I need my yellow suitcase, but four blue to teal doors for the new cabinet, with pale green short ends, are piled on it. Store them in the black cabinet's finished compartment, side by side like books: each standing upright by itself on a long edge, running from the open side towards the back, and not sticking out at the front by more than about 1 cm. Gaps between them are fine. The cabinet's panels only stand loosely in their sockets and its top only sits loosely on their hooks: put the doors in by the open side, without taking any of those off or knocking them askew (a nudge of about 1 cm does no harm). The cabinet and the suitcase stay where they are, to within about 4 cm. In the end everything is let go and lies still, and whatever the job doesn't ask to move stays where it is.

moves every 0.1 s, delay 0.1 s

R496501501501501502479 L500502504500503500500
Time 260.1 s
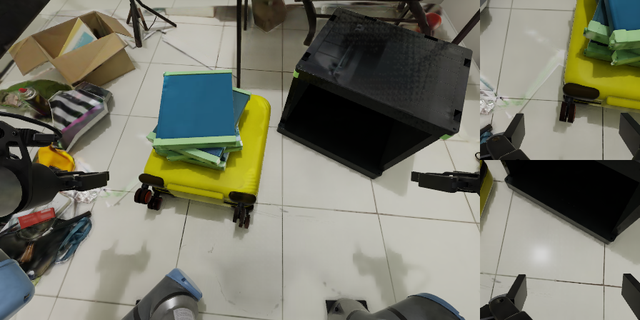C565 R606611289499587549600499502088 L411613289499588548600501499088

R492503503501501504479 L500504509500506500500
R480506507502503509479 L501508521499514500500
R472509510503503513493 L501511530499520501500
R458514515505506520500 L501516543499528501500
R451517518507507524500 L501519549499532501500
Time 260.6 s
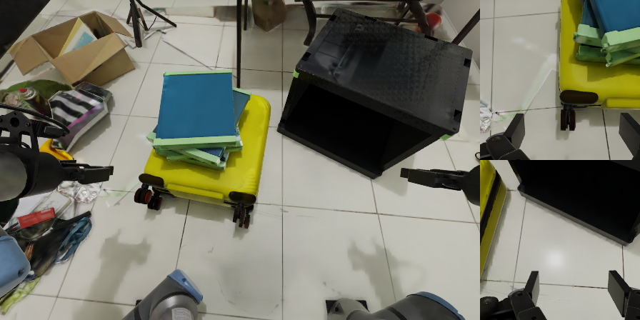C565 R597614293488584553599515498067 L412618298510588546597502476088

R442519521508508528500 L502521554499536501500
R440519522508508529500 L502520553499536501500
R437520522508508531500 L502521553499536501500
R437520522508509531500 L501521553498536501500
R437521522508509530500 L501522553498536501500
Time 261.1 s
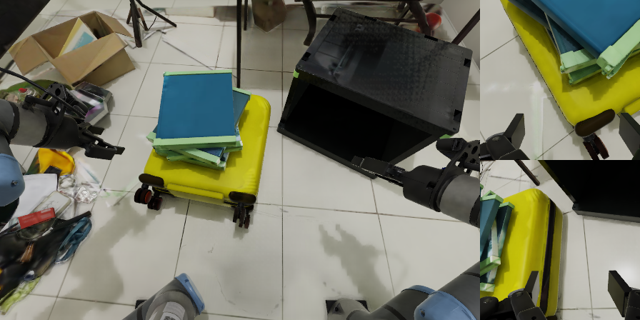C565 R569622302461564566580559491067 L412627323531590532569502427088

R438520523508509530500 L501521553498536501500
R440520522508508529500 L501521553499535500500
R443519521507508528500 L501521553499536500500
R445519520507508527500 L507521546499531500500
R446519520507508527500 L515519539499526501500
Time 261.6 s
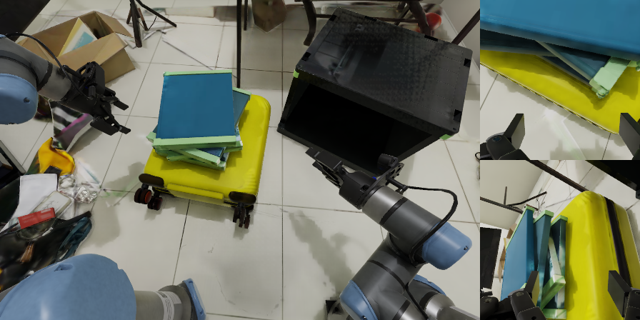C565 R542630312448533579544590492067 L412637346542590509520500402088

R447519519507508526500 L530515523499514501500
R449518519506507525500 L541512512500507501500
R456515516505506521500 L544507503
R463512514505505518500 L540502501500499500500
R475508509504504512500 L536499499500496500500
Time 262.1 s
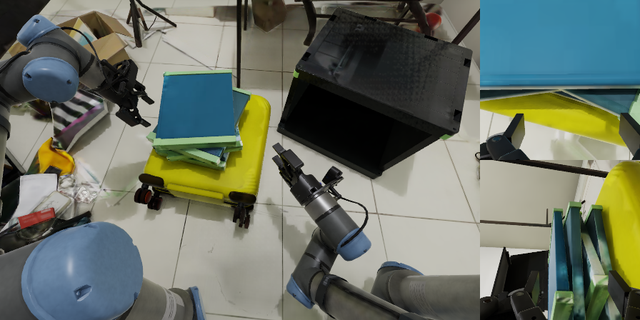C565 R520637320450505586507600498067 L428642353542591503507500400088

R483506506502503509500 L536500497500494500500
R493502503501501504500 L536499496500493500500
R496501501 L536499496500493499500
L529499496500494499500
L522500497500495500500
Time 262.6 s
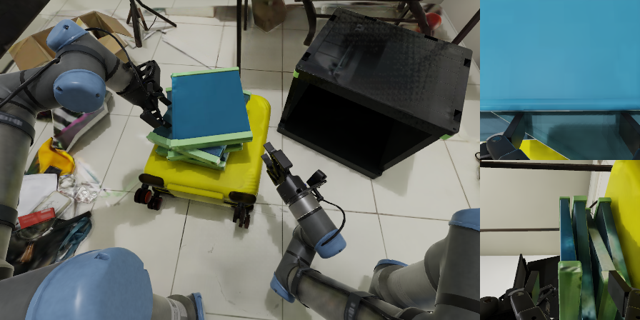C565 R516639321451500587500600500067 L444642351542590507517499402088

L511499499
L505499500
hold
hold
R498500505
R495500509
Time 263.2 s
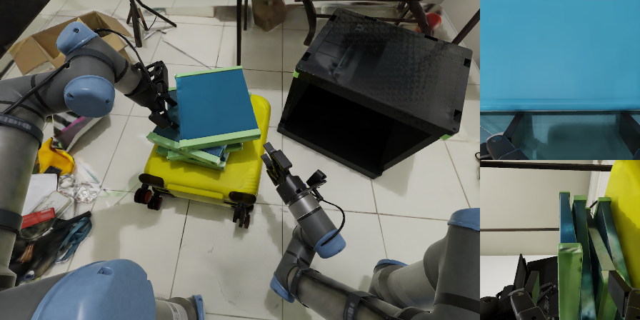C565 R516639322451499587500600500067 L446642351541591508520499402088

R489500520
R484500528
R483500532
R484500529499499499500
R487500525
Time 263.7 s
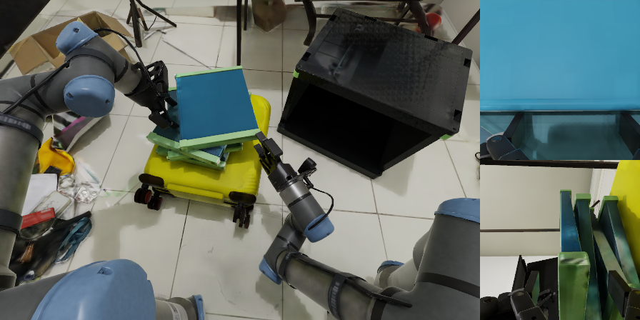C565 R509638333451500587500600500067 L446642351541591508520499402088

R488500523
R491501518
R492501514
R496501507
R498501503
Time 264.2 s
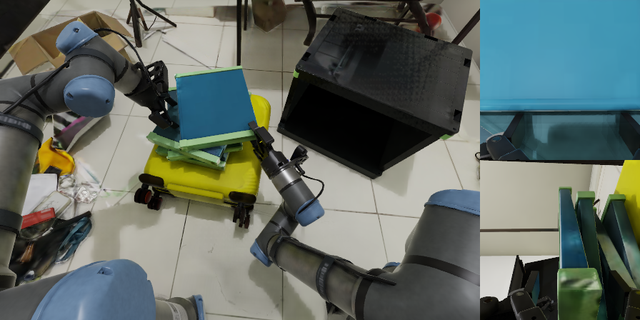C565 R505638340451500587500600500067 L446642351541591508520499402088

hold
hold
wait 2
R501500500500500500460 L496500501500502500500
R501500500500500500460 L491500503500503500500
R500500500500500500460 L478501509500507500500
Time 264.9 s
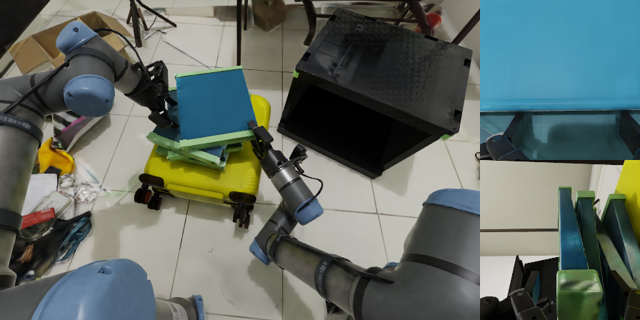C565 R505638340451501587500600500052 L445641351541591507518500402088

R500500500500500500460 L468501513500510500500
R500500500500500500464 L452501520501515500500
R500500500500500500467 L443501522501518500500
R501495500500501500467 L439502524500519500500
R501490499500501500467 L442502523500519500500
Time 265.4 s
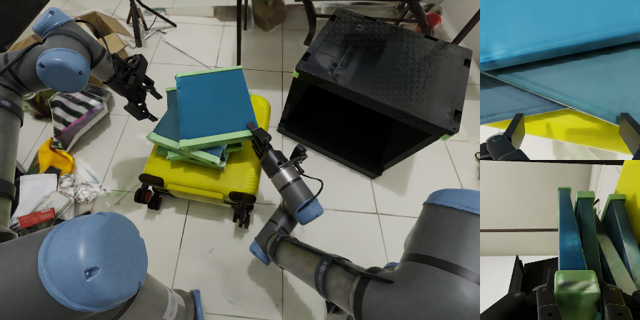C565 R505638340451501587500600500034 L425641360542591498494500400088

R506478495501502500490 L455512518500513500500
R511468490501502499490 L467522512500509500500
R524459480501505497490 L484525505499503500500
R533456472501508495490 L491520503
R543455463501510493490 L497510501
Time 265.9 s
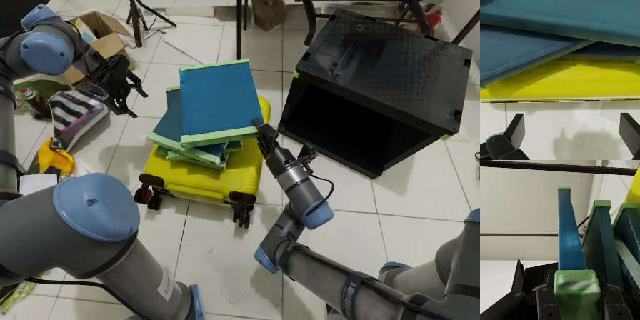C565 R513625335456502590504600500034 L412648365541591492481500402088

R547457460501511492490 L498506500
R551459457500512491490 L498502500
R552462456499512490490 L498501500
R550468457497511489490 L498501500
R546474459495509488490
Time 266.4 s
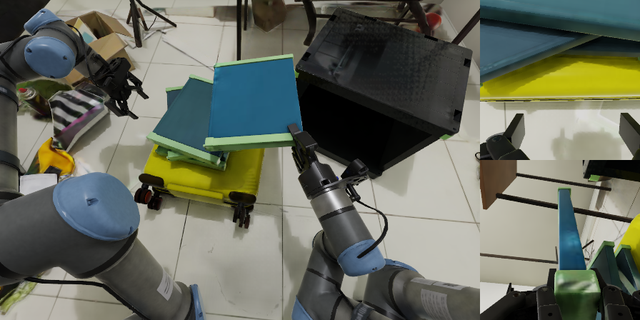C565 R535608316474509596520598496034 L412650365541591492481500402088

R537482465494507488490
R532487470493506489490
R525493476493504490490
R522495479493503491490
R519497481493502491490
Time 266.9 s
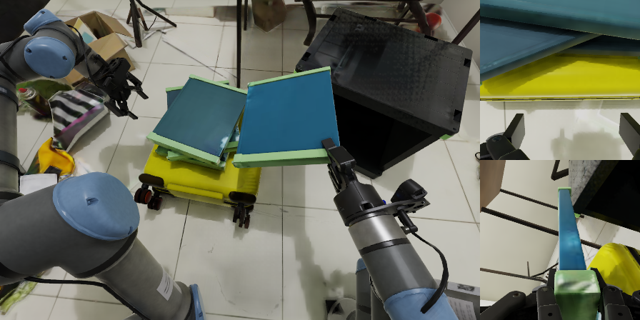C565 R549604303486523596537591484034 L411650365541591492481500402088

R518498482492502491490
R518500483491502491490
R518502483491501490490
R522508481488501487490
R525512479485500484490
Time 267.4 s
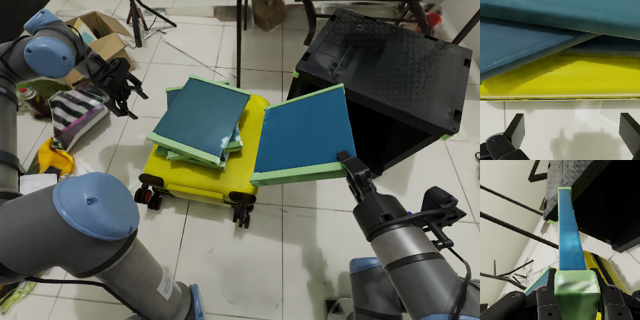C565 R559606294495542591554577468034 L411650365541591492481500402088

R531520480481499479490
R534525481480498475490
R540529489480498471490
R544529495482499471490
R548526505485500471490
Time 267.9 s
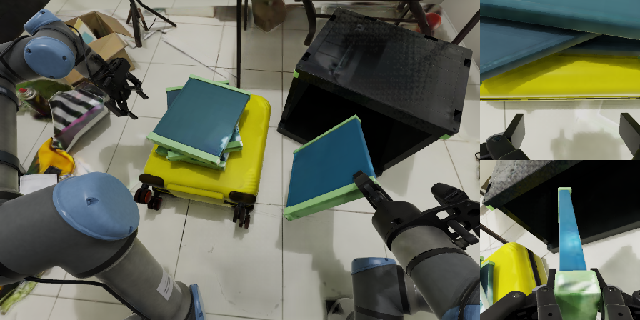C565 R574617288514563576578541452034 L411650365541591492481500402088

R548522509488500471490
R541517511492501475490
R534514510494501479490
R523508508496501487490
R516505506497500491490
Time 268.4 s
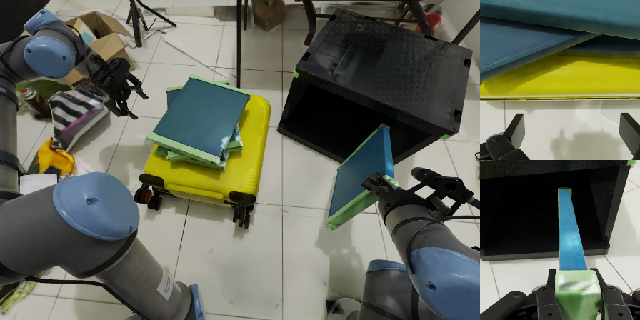C565 R592625292539564567585503448034 L411650365541591492481500402088

R506501503499500497490
R502500501
hold
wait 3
R503500504 L505500498500501500500
R505501508501500499490 L510500496
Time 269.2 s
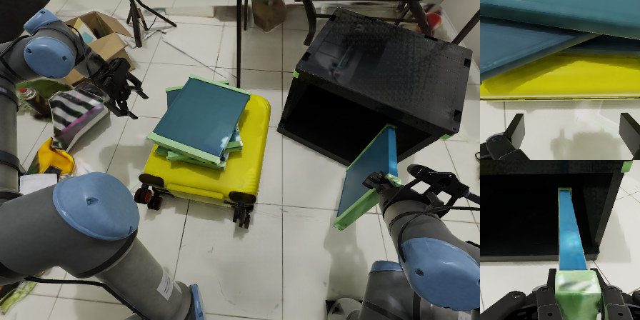C565 R593625293540563566585501448034 L411650365541591492481500402088

R512506518502500498490 L523499491500503500500
R516510526503500497490 L532497488501504500500
R523516535506499496490 L538497486501505499500
R525520539507499495490 L536498486501504499500
R526525539509500494490 L533498485500500500500
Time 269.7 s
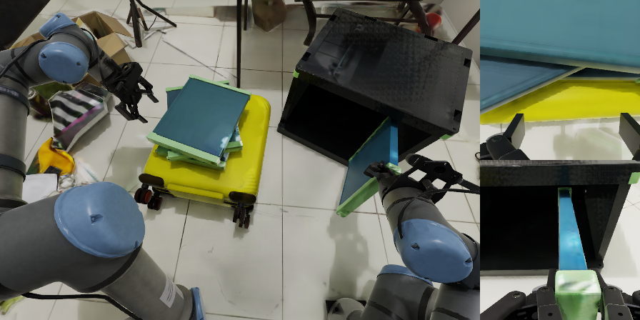C565 R602631307543555572586501449034 L425650359542590490476500403088

R525526538509501493490 L531498484500497500500
R524524537509500494490 L529498482500494500500
R525521537507500494490 L529498482500493500500
R526519540506500495490 L528498481500493500500
R527519542506500495490 L528498481500493500500
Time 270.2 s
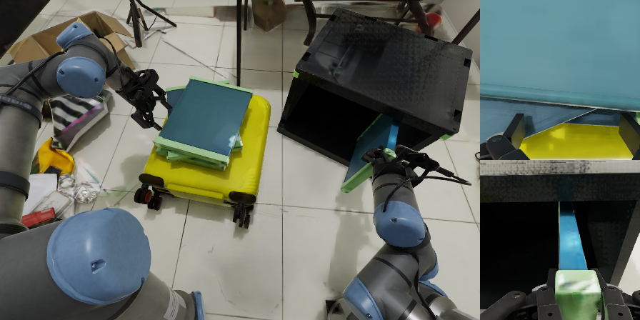C565 R613641325547542578586500448034 L438650352542590493485500401088

R528517544505500497490 L528498480501493500500
R528513544505500497490 L529498481501492500500
R528510544504500498490 L528498481500492500500
R527510543503500498490 L528498481500493500500
R523508537502500499490 L522498485500495500500
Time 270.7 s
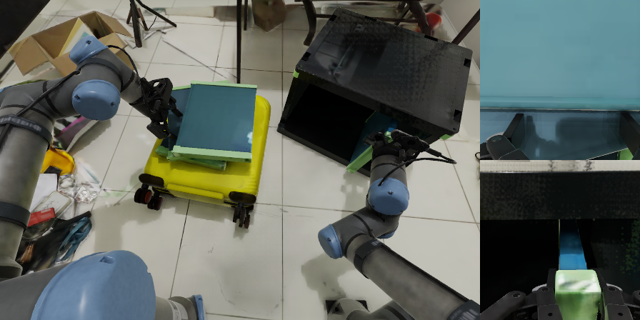C565 R624646343548535580586500448034 L449650344542591498496500400088

R519507531502500498490 L517498489501496500500
R515506523 L508499495
R513507520502500498490 L505499497
R509506515 L501499499
R507506512502500499490 L501499499
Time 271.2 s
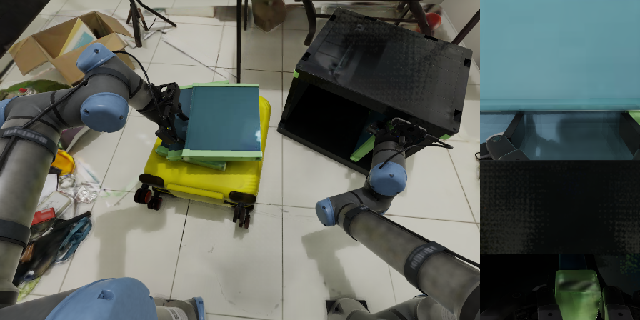C565 R631649355550531581585500448034 L453650341542591500500500400088

R504503506 L501499499
R502502502 L502498500
L502498500
hold
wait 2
R500500500500500500533 L495499502500501500500
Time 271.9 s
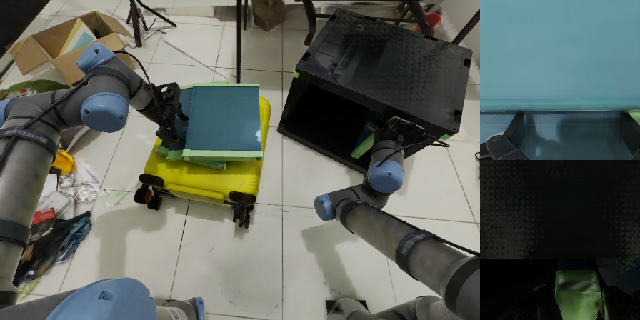C565 R632650356550530581585500448034 L453650341542591500500500400088

R501500500500500500533 L489499504
R501500500500500500533 L474500509500504500500
R501500500500500500526 L463502513499505500500
R497500495500500500514 L446502519499508500500
R494499490 L437502522499508500500
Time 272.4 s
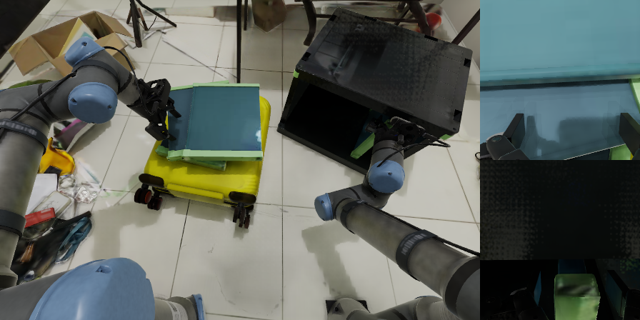C565 R632650356550530581585500448067 L441649346542591497494500400088

R485497476 L433501524500509500500
R479496466 L435502523500509500500
R466495453501499502500 L450512518500507500500
R459495448501498505500 L462523512500505500500
R445495452504496513500 L482526505
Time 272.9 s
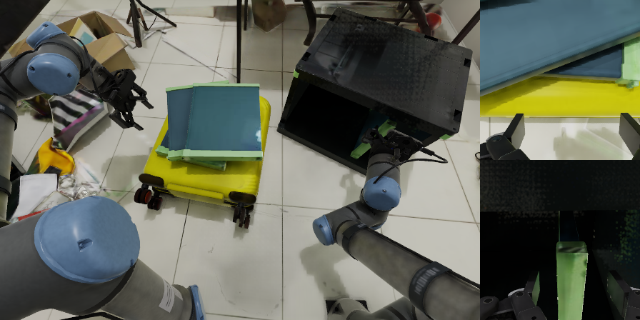C565 R620649340548531582586502449066 L416653354542590492482500402088

R438496460505495519500 L489521503
R430498471508493526500 L498512500
R428499476508492529500 L498507500
R426501481509491531500 L499503499
R425500481509491531500 L499502500
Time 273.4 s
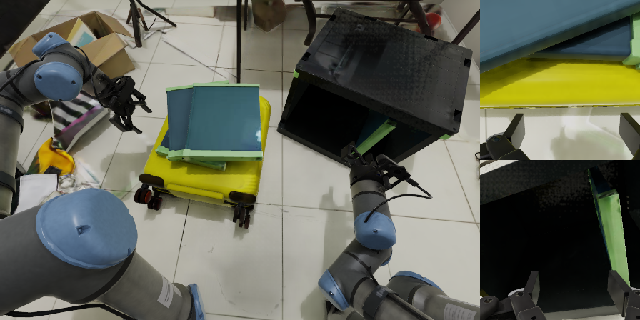C565 R590648325525536590582541461066 L414657355542591492481500402088

R425501481509491531500 L499502499
R425500481509491532500
R426500481509491532500
R426500481509491532500
R426500481509491531500
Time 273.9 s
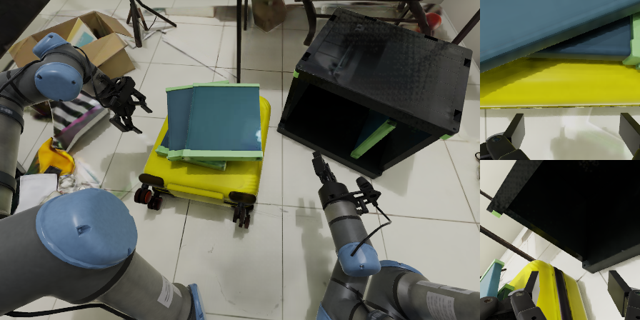C565 R555647317495527596555581480066 L414658355542590492481500402088

R426500481508491531500
R428500481508491530500
R431499482508491529500
R442500485507493524500
R453500488506495520500
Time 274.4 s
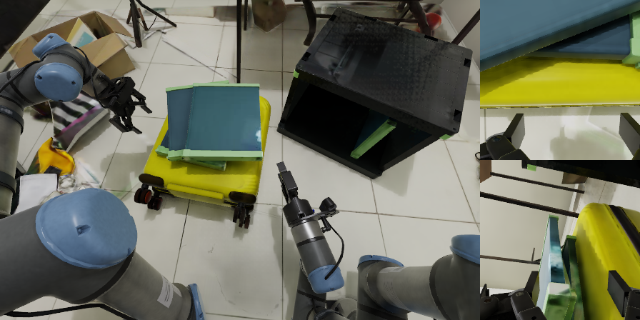C565 R524647308473507596513599496066 L413658355542591492481500402088

R469500492503497513500
R479500494502497508500
R491500497501499503500
R495501499
hold
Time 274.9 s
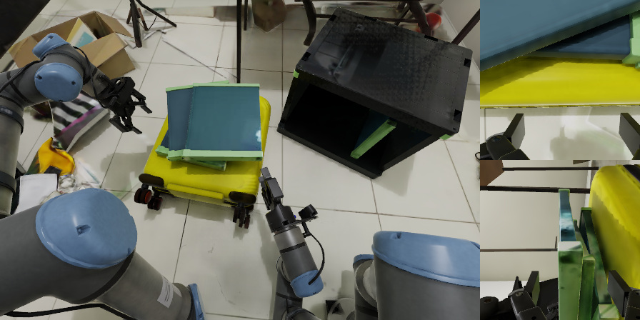C565 R515647306469500595500600500066 L413658355542591492481500402088

hold
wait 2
R499500505
R497500509
R494500521
R491500529
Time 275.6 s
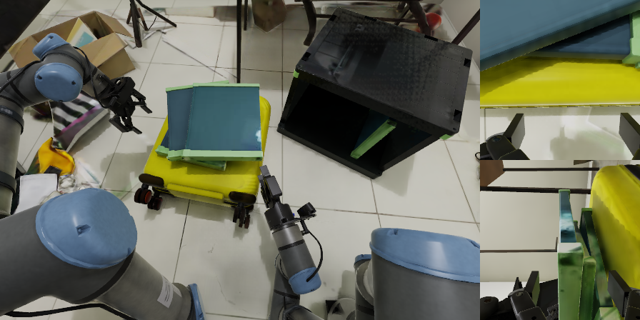C565 R514647309469500595500600500066 L413658355542591492481500402088

R491500534
R491500531
R492500527
R492500525
R494500519
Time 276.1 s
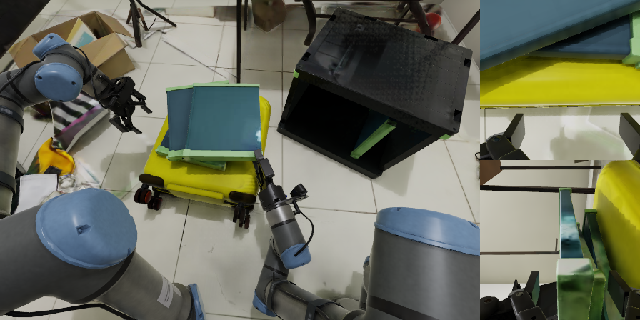C565 R510647322469500595500600500066 L413658355542591492481500402088

R495500515
R497501507
R499501503
hold
hold
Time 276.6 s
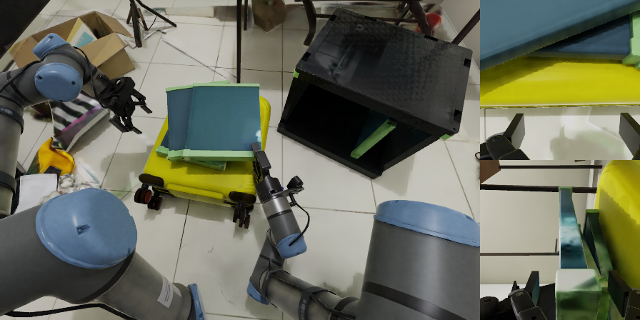C565 R508647326469500595500600500066 L413658355542591492481500402088

hold
R500500500499500501460
R500500500499500501460
R500500500500500500460
R500499500500500500460
R500499500500500500464
